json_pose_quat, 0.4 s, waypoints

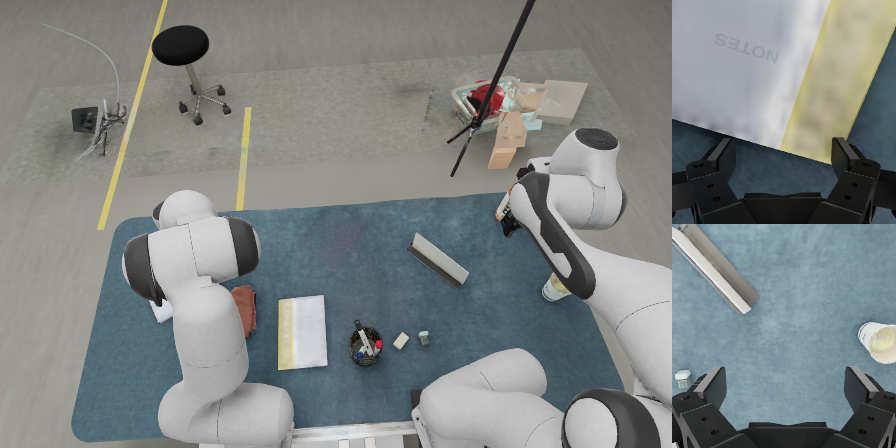R 351 -449 335, 0 0 -100, 2 -100 0, 81. L 496 432 20, 4 -2 -100, 67 74 1, 67. Camera -108 28 1192, 52 -2 -85, -7 -100 -2
{"right": {"position": [0.351, -0.449, 0.335], "rotation": [0.002, 1.000, 0.010, 0.000], "gripper": 0.081}, "left": {"position": [0.496, 0.432, 0.020], "rotation": [0.022, 0.358, 0.933, -0.003], "gripper": 0.067}}

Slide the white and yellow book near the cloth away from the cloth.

{"left": {"position": [0.486, 0.448, 0.017], "rotation": [0.013, 0.333, 0.943, -0.006]}}
